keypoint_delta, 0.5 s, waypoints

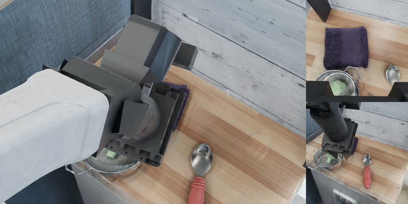R -15 548 308, 20 86 47, 92 0 -38, 34. Camera 588, 0 81 58, 100 0 0

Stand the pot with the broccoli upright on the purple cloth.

R500514505509503491487503499
